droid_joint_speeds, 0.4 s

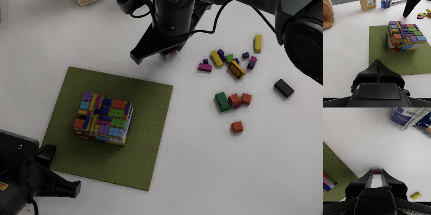R joints 41 128 -89 0 52 -2, 400 -110 20, 7 3 -100, 44 -90 1, 22. L joints -32 103 -15 1 -43 2, 270 133 13, 62 -40 -68, -54 -84 0, 0. Camera 8 -3 688, 39 -9 -92, -27 -96 -2

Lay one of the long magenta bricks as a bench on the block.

[0.25, -0.44, 0.33, 0.08, 0.03, -0.36, 0.88, 0.00, 0.00, 0.00, 0.00, 0.00, 0.00, 1.00]
